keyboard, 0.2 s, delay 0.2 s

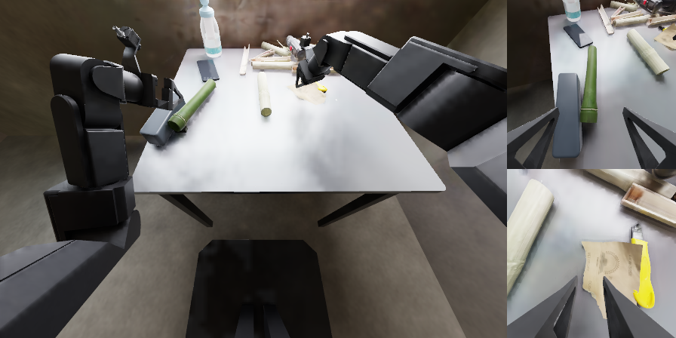R 190 346 590, -20 88 43, 90 -1 43, 37. L -247 259 386, 19 67 72, 97 0 -25, 99. Base. Camera 396, 0 86 50, 100 0 0

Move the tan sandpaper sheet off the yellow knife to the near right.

R> a2 f2 w2 L> x1
